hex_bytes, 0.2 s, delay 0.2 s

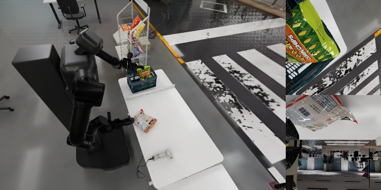R -90 1017 581, 93 16 34, 15 -99 6, 12. L -22 930 1160, 61 67 42, 79 -49 -36, 95. Camera 1139, 0 76 65, 100 0 0

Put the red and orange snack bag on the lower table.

800800800800800800F06800800800800800800004
